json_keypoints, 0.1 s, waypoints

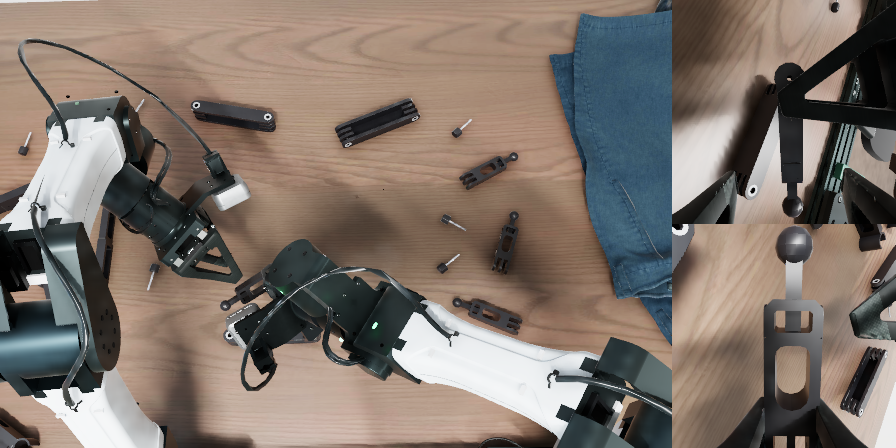R 247 111 108, 44 56 -70, 59 41 70, 21. L 256 167 133, -39 -64 -66, -60 -36 71, 52. Camera 30 19 907, 34 1 -94, -2 -100 -2
{"right": {"points": [193.9, 43.5, 191.6, 234.8, 102.7, 93.4, 258.8, 119.4, 122.0]}, "left": {"points": [302.7, 244.4, 211.8, 234.0, 154.1, 158.7, 277.1, 180.1, 107.4]}}

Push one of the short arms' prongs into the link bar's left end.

{"right": {"points": [193.0, 44.0, 192.5, 236.9, 105.1, 97.8, 254.8, 117.4, 118.8]}, "left": {"points": [298.1, 235.1, 206.6, 229.3, 145.0, 153.2, 272.2, 171.1, 102.1]}}
